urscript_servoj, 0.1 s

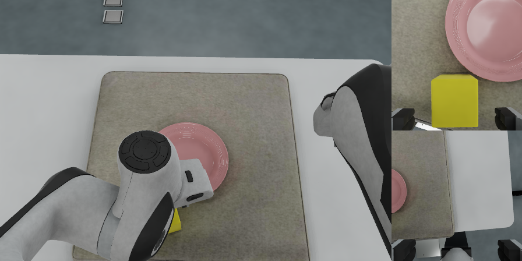R joints -1 -42 -1 -145 -1 102 46, 326 -260 355, -2 -1 -100, -3 -100 1, 78. L joints -8 -34 -32 -170 -26 137 7, 254 76 146, 0 0 -100, 36 -93 0, 78. Camera 57 -7 868, 47 4 -88, 8 -100 0
servoj([-0.0127, -0.7332, -0.0106, -2.5353, -0.0181, 1.7836, 0.8036]) # right
rq_move(0) # right
servoj([-0.1469, -0.5966, -0.5584, -2.9620, -0.4453, 2.3887, 0.1229]) # left
rq_move(0) # left

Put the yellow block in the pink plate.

servoj([-0.1439, -0.5179, -0.5829, -2.9828, -0.4590, 2.4871, 0.1213]) # left
